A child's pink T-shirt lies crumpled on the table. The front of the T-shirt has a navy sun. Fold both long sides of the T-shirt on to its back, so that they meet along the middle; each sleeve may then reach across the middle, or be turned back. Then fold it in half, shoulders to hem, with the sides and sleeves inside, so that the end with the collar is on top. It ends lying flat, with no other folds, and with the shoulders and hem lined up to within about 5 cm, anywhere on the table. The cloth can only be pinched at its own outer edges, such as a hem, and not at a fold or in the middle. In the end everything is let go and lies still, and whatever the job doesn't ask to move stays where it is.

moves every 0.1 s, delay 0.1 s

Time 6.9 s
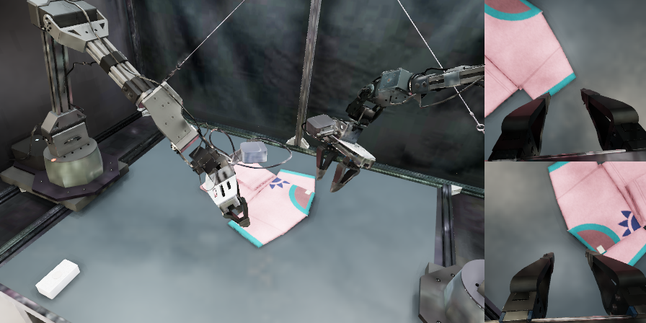C535 R550624406464590478461507592045 L505630387553585503523489403045

R497499519502487502500 L512493496502495497500
R498499520502486502500 L513493496502494497500
R498498520502486502500 L513492497502494497500
R498499520502486502500 L512493497503494496500
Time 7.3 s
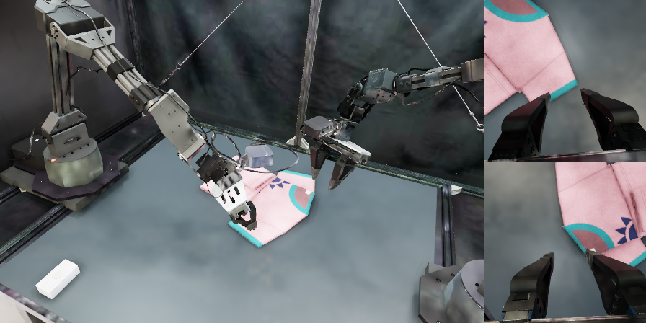C535 R550627411468590472445507583045 L507632387552585510531492405045

R498498521503486502500 L513492496503494496500
R498498519502487502500 L513491496503495496500
R498498519502487502500 L513491496503495496500
R498498519502486502500 L513492497502494495500
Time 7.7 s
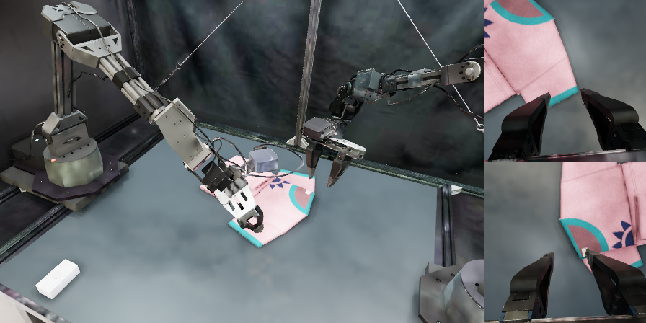C535 R550629416474590466430506571045 L510634387552584518539495408045

R497497519503486503500 L512492497502494495500
R497497519503487503500 L512491497502495495500
R498497517502488502500 L511490497502495495500
R497496516502489502500 L510489497502496495500
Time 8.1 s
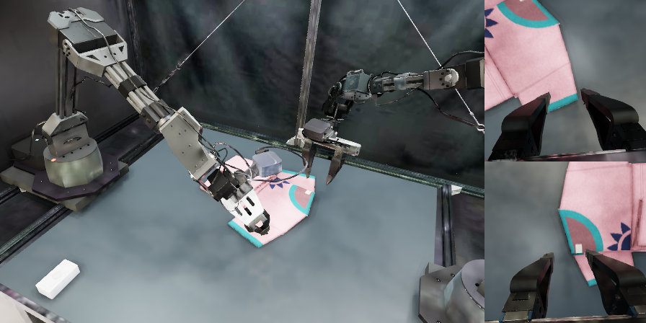C535 R550632421479590462419505558045 L513636388552582524546497411045

R497495515502490502500 L510489496502496496500
R497494513503491502500 L510488496502497496500
R497493512503492502500 L509489497502497496500
R495493512503492502500 L509489497501497495500
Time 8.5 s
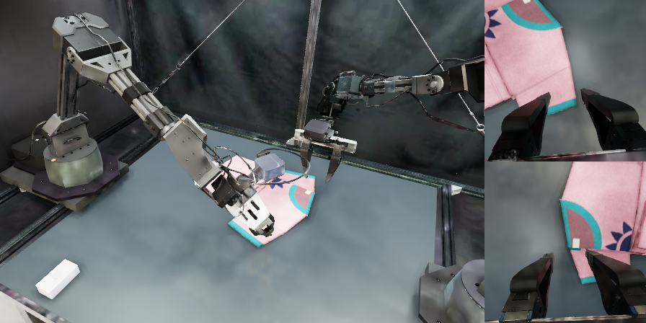C535 R551634424484590460412505547045 L515637388552580529551498414045

R495493511502492502500 L508488497501498495500
R495492510502493502500 L508488496501498495500
R495492509502494502500 L508487496501498496500
R494491508503495502500 L507486496500499496500
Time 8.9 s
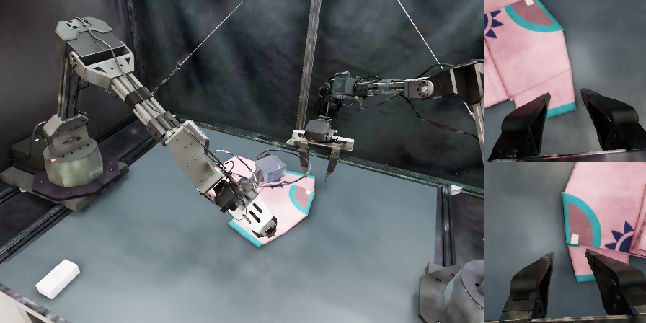C535 R551635427488590459408506539045 L516637388552579533554499416045

R495491508503495502500 L507486496500499496500
R495491508503495502500 L507487497500499496500
R495491508502496502500 L507486496501499496500
R495491507502496502500 L507486496501499496500
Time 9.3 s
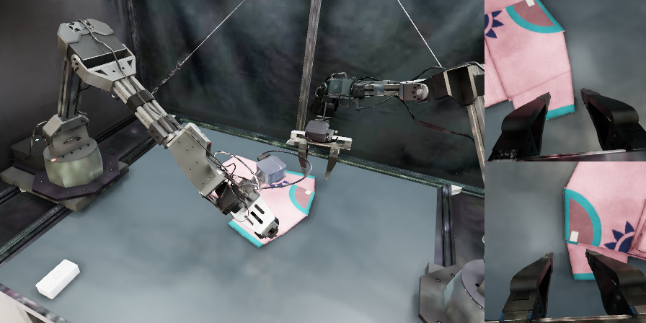C535 R551636428490590458406506534045 L517638388552578534556499417045

R494490507503496503500 L507486495500499495500
R495491507503495502500 L507486496500499495500
R494491507503495502500 L507487497500499496500
R495491507502495502500 L507487497501499496500
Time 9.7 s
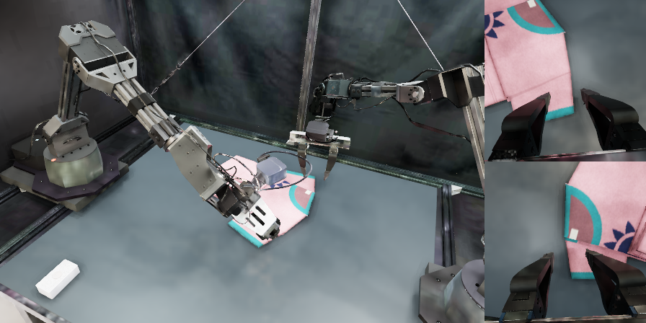C535 R551637429492591458405505530045 L517638388552577536558499419045

R495490508502496502500 L506486496501499496500
R495490508502496502500 L506487497501499496500
R494490507503496503500 L507486496500499496500
R495490506503496503500 L506486496500499496500
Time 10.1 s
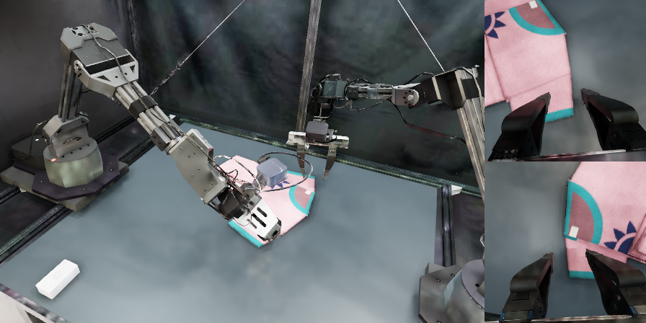C535 R551638430494590457403505525045 L518639388552576538559499420045

R495489506503498502500 L506486496500500496500
R495489505503499502500 L505486496500500497500
R494488504503499502500 L505485497500501497500
R494488504502499502500 L504484496500501497500
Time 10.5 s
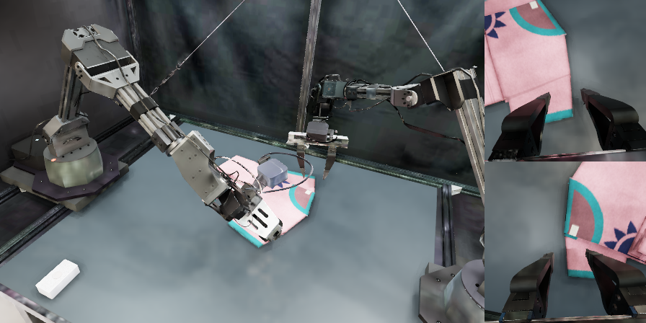C535 R551638431495590458403505523045 L518639388552576539560499420045

R494488504502499502500 L504486497500501497500
R496489503 L503488497
R497493502 L503490498
R499494502 L502492499
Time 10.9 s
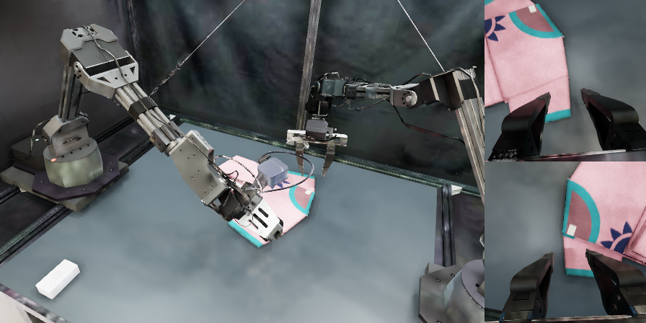C535 R550637431494591458403504522045 L519637387554575539560499420045

R499494502 L501495500
R499495501 L501497499
R499496501
R500498501
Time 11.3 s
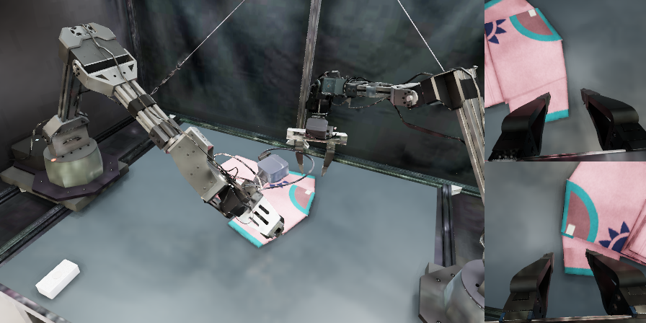C535 R550636432494591459403503522045 L519636387555575538560497420045

hold
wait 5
R503500500500499500500 L497500500
R506501501501497500500 L495502499499501500500
R508503500500496500500 L494503500500502500500
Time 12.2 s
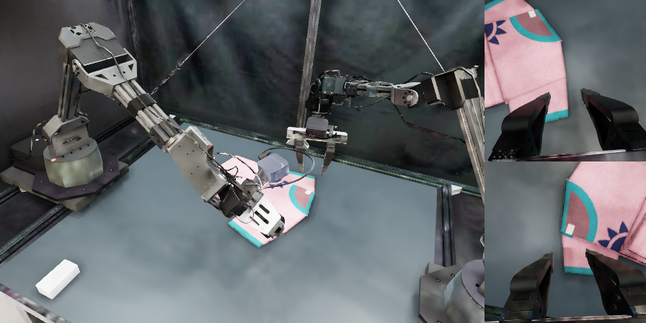C535 R550635432494591459402503521045 L520635387555574538559497420045

R507507499 L495510502
R507511497 L497512502
R505514496 L498514504
R505515495 L498517505
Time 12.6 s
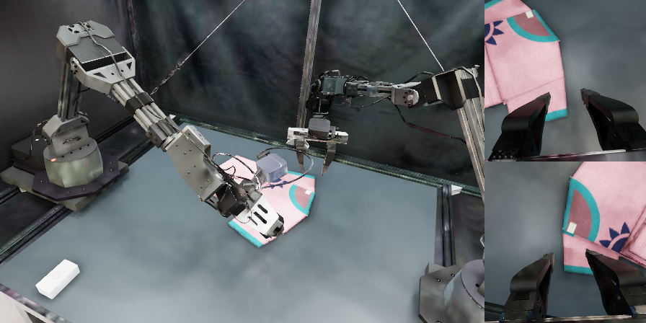C535 R550636432494592460402502518045 L520635386557574536558495419045

R505515495 L498519506
R505515495 L498522507501499503500
R505516494 L498523508501499503500
R505517494 L498523509502499503500
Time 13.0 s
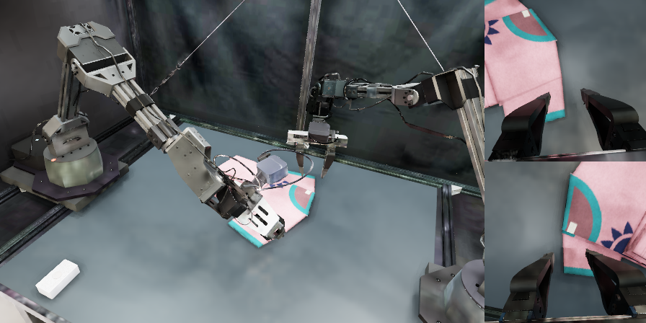C535 R550638432494592461402501518045 L520636385558574535557494418045

R505518493 L498524510502499503500
R505519493497500499500 L498524511502499503500
R505520492497500498500 L498524511502498503500
R504520492497501498500 L498525511502498504500
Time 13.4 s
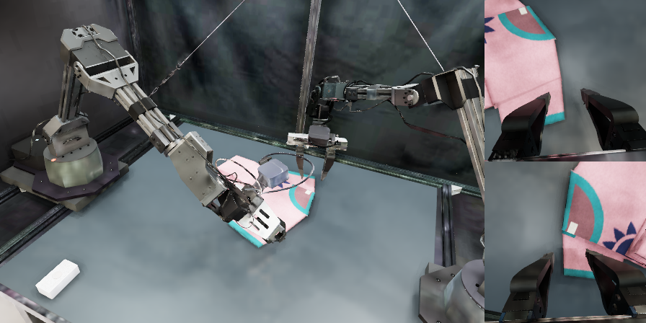C535 R550640432494592462402501518045 L521638386559573535557493418045

R505521491496501498500 L498525511502498504500
R504521491496500498500 L500522510501499503500
R504521491496500498500 L500522509
R504520491497500498500 L500520509
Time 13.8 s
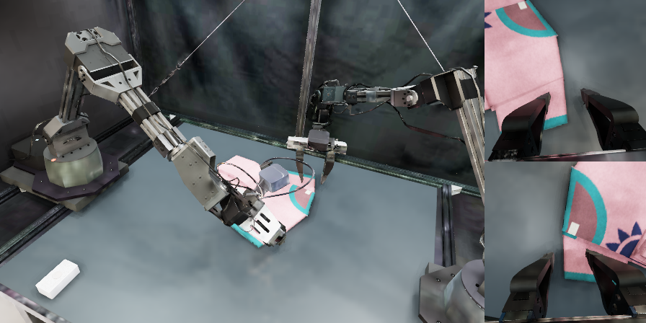C535 R550643432494592462402501518045 L522642387558574535557494418045

R504519491497500498500 L499520509502499503500
R504517491497500498500 L499519509502498503500
R503517490496500499500 L500518508502498502500
R503517490496500499500 L500518510502498502500
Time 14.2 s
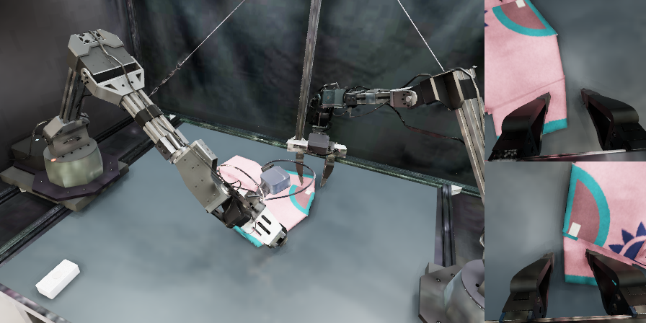C535 R550645431494593463402501518045 L522643387558574535557494418045

R503517490496500498500 L500517510501499503500
R503516490496500498500 L498518509501499503500
R504515490496500498460 L498517510501498503460
R504515490496500498460 L497517511502498503460
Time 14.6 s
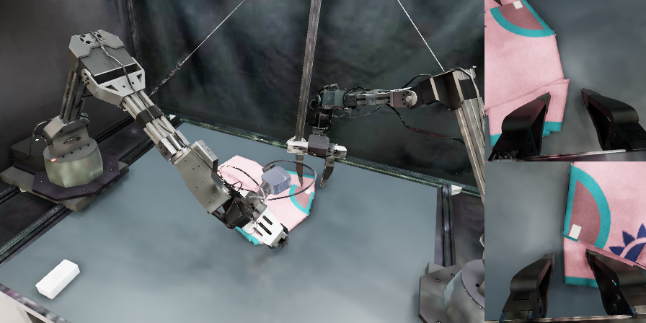C535 R550645431493592463402500518038 L523643387558573535556494418037

R506515492496500497470 L496517509502498503470
R507515492496501497487 L495517507501498503488
R506515492496500498489 L496516507501498503488
R505514492496500498489 L496516507501498503488
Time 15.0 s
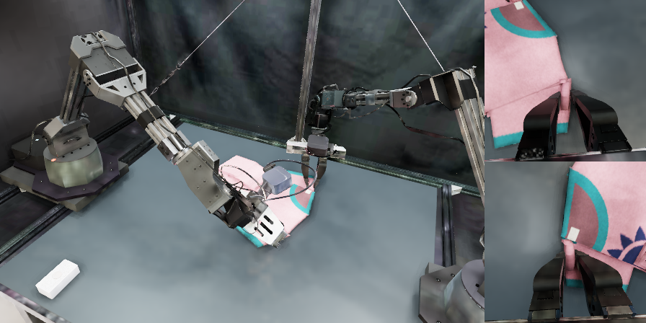C535 R550645430493592462402500518012 L524644388558573535557494418013

R505514493497500498489 L495516507501498504490
R506514493497500498490 L496515507501498503490
R505514493497501498490 L495516506501499503490
R505513493496500498490 L495515506501499503490
R505513493496500498490 L495514507501499503490
R500500500500500500490 L500500500500500500490
L500500500
R501502499
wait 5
R501502499
R501502499
hold
hold
R499501499 L498496501500500503490
R499500498 L496490502500499506490
R498500496 L495484501500499507490
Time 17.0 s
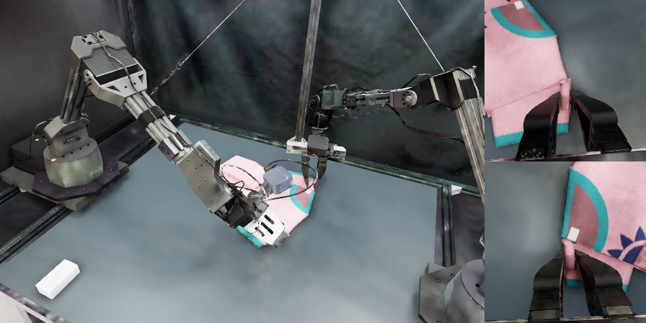C535 R550645430493592462402500518011 L523643388557574535557496418012

R497499496 L495479503499498506490
R496499495 L497475503499498505490
R495499494 L498473503499498505490
R495499493 L500478502499498503490
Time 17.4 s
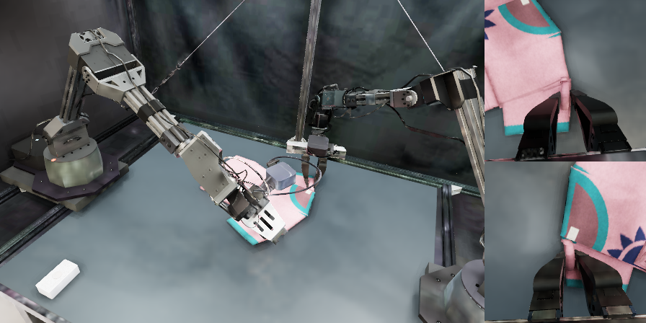C535 R550645430493593463402500518011 L520640388548580536558502418012

R495498493 L500478502499498503490
R495498492 L499476502499499504490
R494497492 L499473503499499505490
R494497493 L498472503499498505490
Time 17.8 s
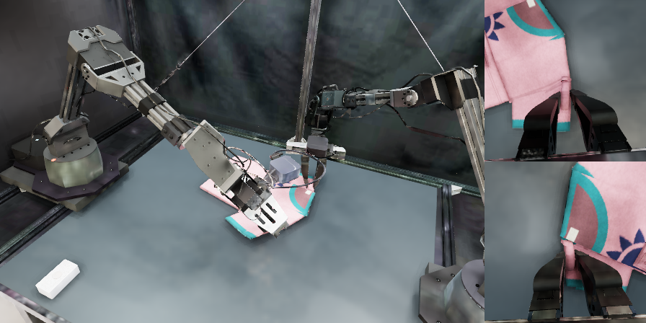C535 R549645430493593463402500518011 L519636388542583537558507419012

R494496493 L498472503499498505490
R494496494 L498473502498498505490
R495496494 L499478502499499503490
R495495496 L499477503499498503490
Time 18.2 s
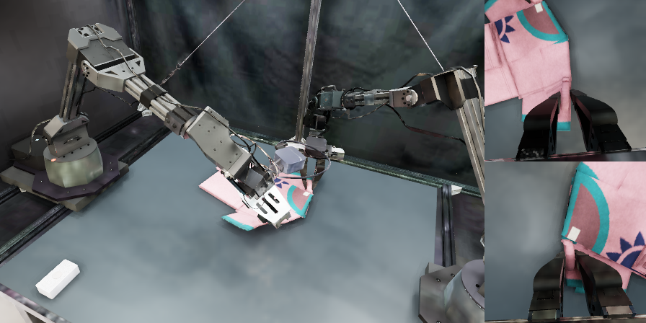C535 R548645428494592462402500517011 L517630389534586538559512420012

R495495495 L498476503499498504490
R496495495 L498474503499499505490
R496495495 L498473503499499505490
R495495495 L498473502499498505490
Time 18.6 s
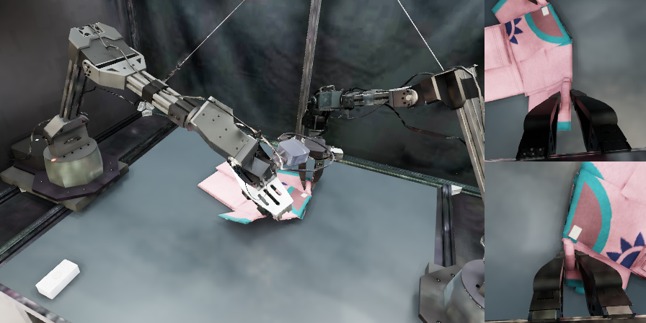C535 R547645427494592462402500517011 L515626389527588538558516420012

R496495495 L498474503499498505490
R496495497 L499482503499499503490
R496495496 L498483502499499504490
R497495496 L497481502500499505490
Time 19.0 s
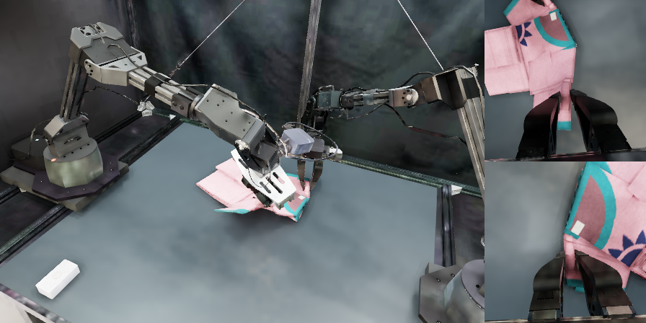C535 R546644426494592462401500517011 L514619389520590538558520421012

R496494496 L496480502500499506490
R496495496 L495483502500498506490
R496495496 L496486502500498506490
R497495496 L496487502500498506490
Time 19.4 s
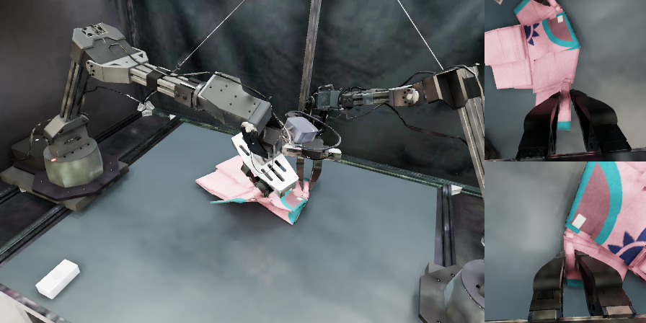C535 R545644425494592462401500517011 L512612389514592537558523422012

R497495496 L497490502500499506490
R498496497 L498493502500499504490
R498495498 L498494500501499503490
R498495498 L498494500501499503490
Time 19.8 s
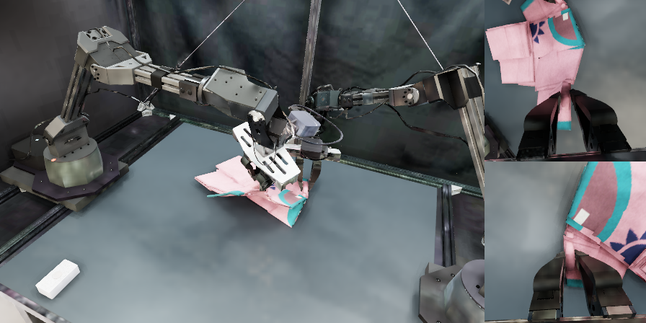C535 R545644425494592462401500517011 L511609390508592537557526422012

R498495497 L497494498500500504490
R497496497 L497494498500500504490
R498498497 L497495498500500504490
R498497498 L498494498500500503490
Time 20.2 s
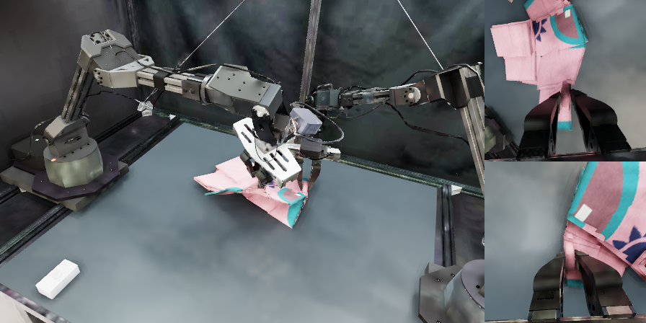C535 R544643424494592462402500517011 L510607389504593537556529422012

R499498498 L498495498501500503490
R499498497 L498496498
R499498498 L498497499500499502490
R498497498 L498497499
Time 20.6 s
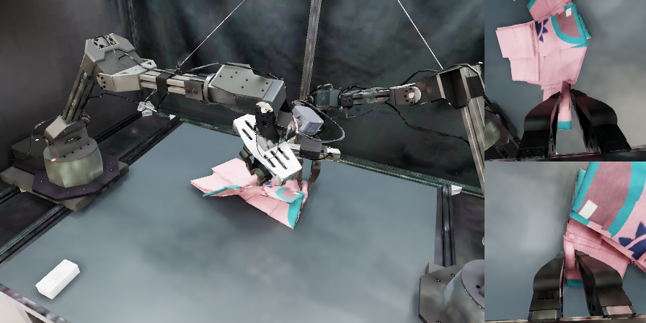C535 R544643424494592462402500517011 L509605389500593538556531423012

R499498499 L499497499500499502490
R499499498 L499497498
R499500498 L499497499501500502490
L498497499
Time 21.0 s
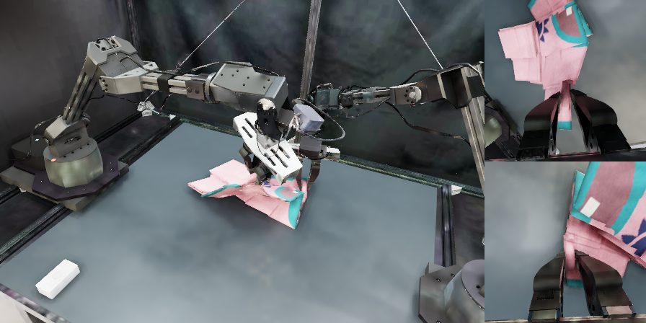C535 R544642423493592462402500518011 L509604388498593537556532423012

R500499499 L498497500500500502490
R499499499 L498497499500500502490
L499497499
R499499498 L499497498501500502490
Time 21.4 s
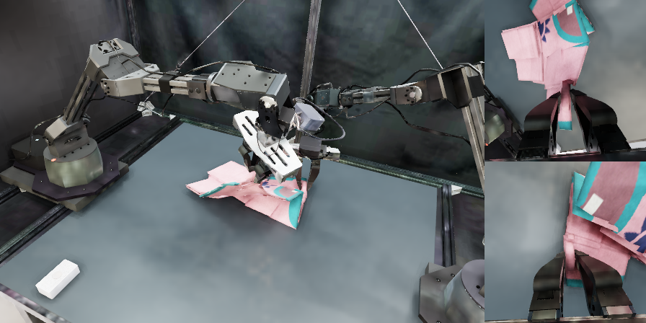C535 R543642423493592462402500518011 L508602388496593537555533423012

L498497499500500502490
L499498499
hold
hold
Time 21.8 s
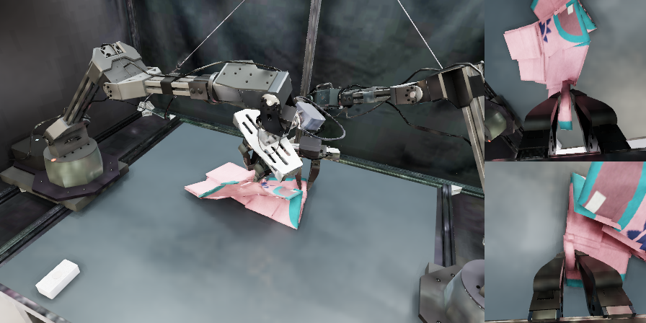C535 R543642423493592462402500518011 L508601387495593537554534423012

hold
hold
hold
R494479494499501499490 L491483491501499498490
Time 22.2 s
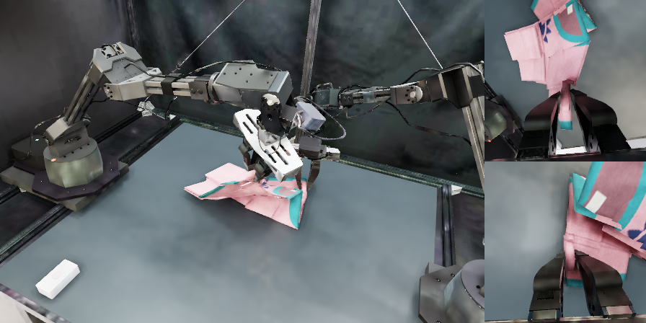C535 R543642423493592462402500518011 L508601387495593537554534423012

R488457488498503498490 L483465482501499496490
R489447484497509497490 L475460478500504492490
R493448484497514497490 L470461478499509489490
R499453485497517498490 L469462485498513488490
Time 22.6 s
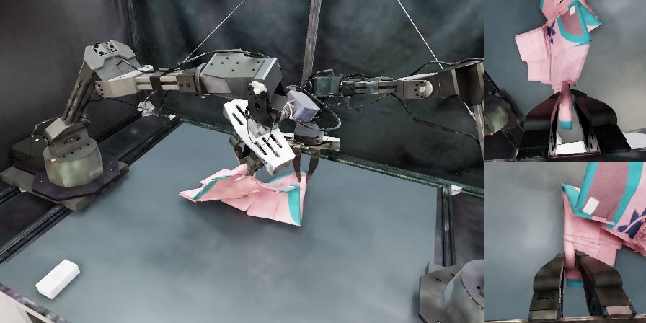C535 R541629418494591459404505526011 L502594383499592539554533423012

R503457483496519498490 L469464491498514488490
R505460480495520497490 L470467495498514488490
R506461479495521497490 L470469495498515489490
R504461476495521498490 L469471496497515489490
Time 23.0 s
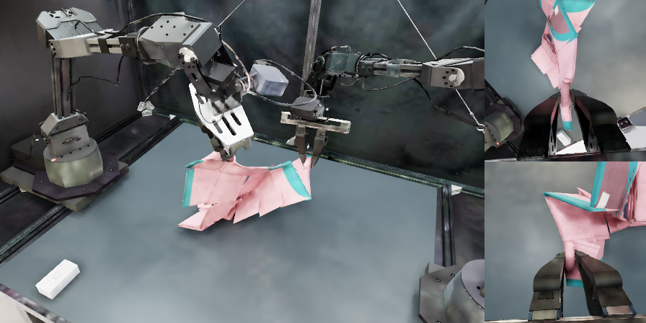C535 R541613411487590458413510548011 L492583379517592535544524414012

R503462475494521498490 L469472496497515489490
R502472481495516499490 L476479498498512492490
R502482487496511500490 L482486499499509495490
R501488490497508500490 L487490500499506496490
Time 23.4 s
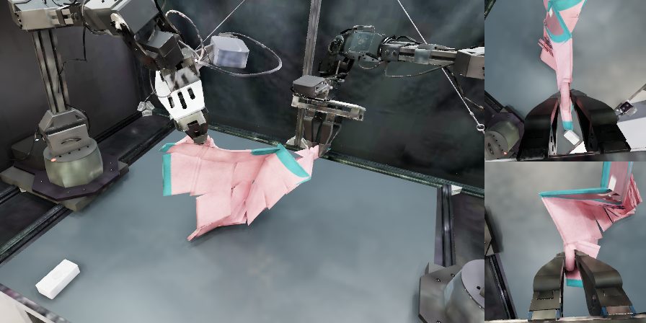C535 R542600402479588457426515566011 L483574378532591528533517407012

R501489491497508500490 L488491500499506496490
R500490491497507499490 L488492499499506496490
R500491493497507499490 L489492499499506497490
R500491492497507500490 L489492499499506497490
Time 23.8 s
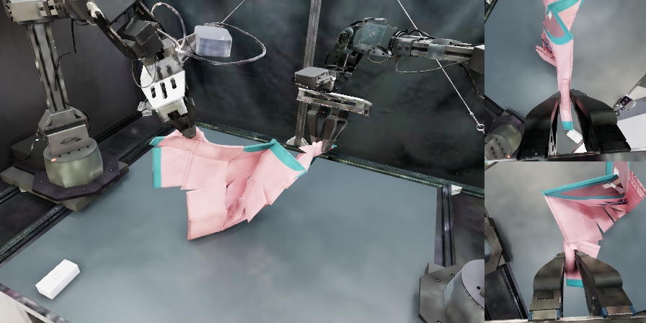C535 R542595399476587457433517572011 L480571377537590524528514405012

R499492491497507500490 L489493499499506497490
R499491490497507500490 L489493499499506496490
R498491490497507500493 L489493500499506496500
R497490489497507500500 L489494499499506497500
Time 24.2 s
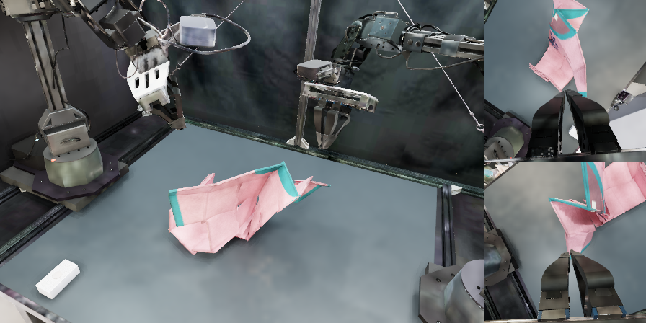C535 R542591395472586457440519578000 L476568377542589520522511403000

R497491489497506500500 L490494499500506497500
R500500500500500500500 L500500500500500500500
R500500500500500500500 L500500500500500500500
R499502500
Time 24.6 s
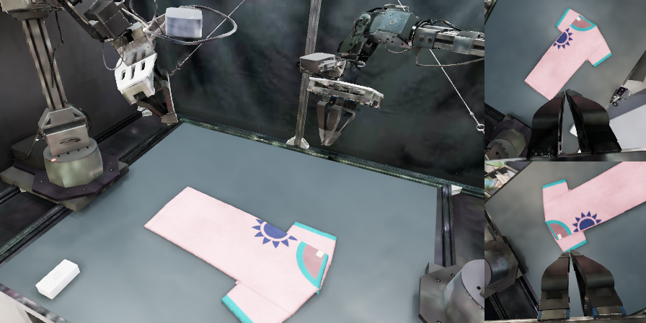C535 R542587393470586458444520581000 L474566377544588517519509402000

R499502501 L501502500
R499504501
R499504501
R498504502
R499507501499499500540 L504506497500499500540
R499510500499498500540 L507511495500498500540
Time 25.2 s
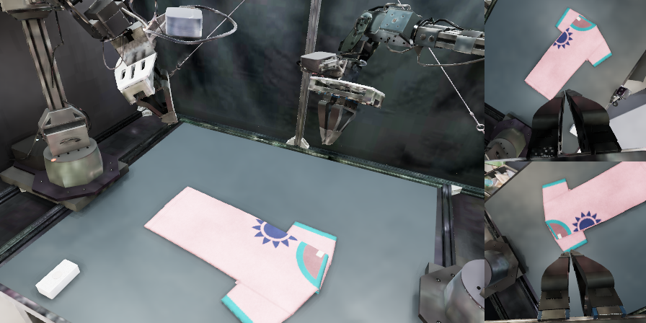C535 R542587392469586459445519581005 L474566377545588517519509402005

R500511499499497500533 L509514492500498500534
R500513499500496501513 L510518492500497500514
R500514498500496500500 L510519492
R500513499500496500500 L510519493500497501500
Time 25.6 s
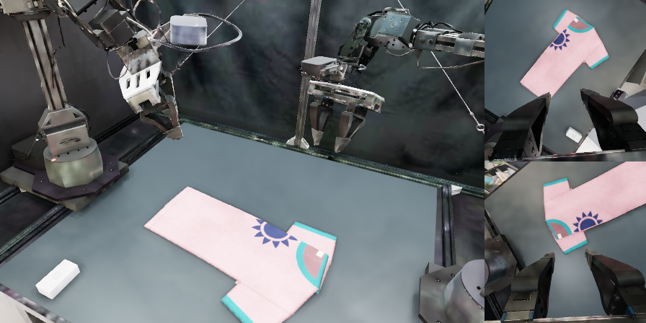C535 R543589392470586458442519580043 L476569374545588516521507402044

R499512498500496500500 L510520493500497501500
R499511498500496500500 L509518495500497501500
R500512498500496500500 L509518495
R500512498500496500500 L508519495501497501500
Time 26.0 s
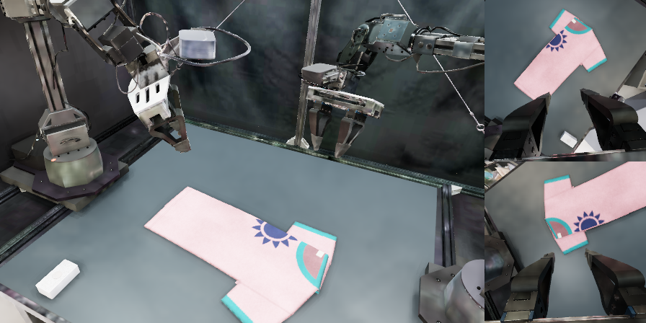C535 R543592391471586458440518578043 L479573371545588516523505403044

R500512498500496500500 L509520494500497501500
R500512498500496500500 L509520494500497501500
R500513498500496500500 L509520494500497501500
R500513498500496500500 L510520494500497501500
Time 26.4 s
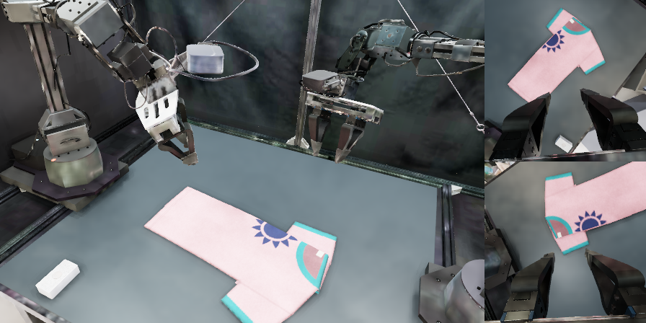C535 R543595390472586458437516576043 L482577369545588516526504403044

R500512498500496501500 L509520494500497501500
R500512498500496500500 L508517495500497501500
R500511498500496500500 L508516495
R500512498500496500500 L510515495500497501500
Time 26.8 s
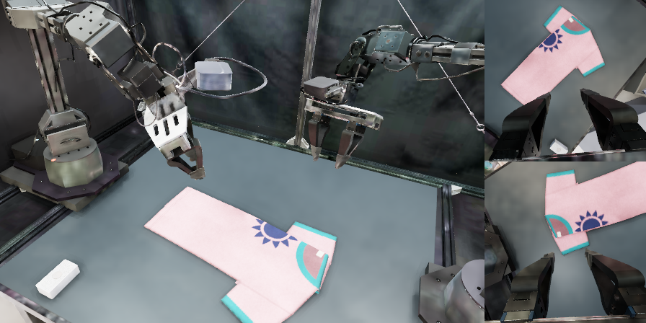C535 R544597390473586458434515573043 L484583367544588516528504404044

R500512497499496500500 L510516493499497500500
R501513497499496500500 L511515493499497500500
R501513498500496500500 L510516492499497500500
R500514498500496500500 L510515492499497500500
